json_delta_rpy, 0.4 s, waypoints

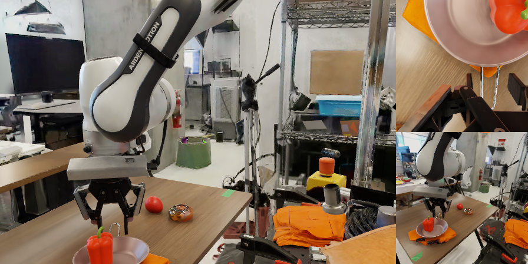R 626 158 48, 0 -2 -100, 82 58 -1, 48. Camera 160 694 398, 44 -87 -20, -89 -45 0

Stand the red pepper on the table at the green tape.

{"arm": {"position": {"x": 9.6, "y": 5.8, "z": 46.3}, "rotation": {"roll": 1.3, "pitch": -0.8, "yaw": 0.6}, "grip": 0.56}}
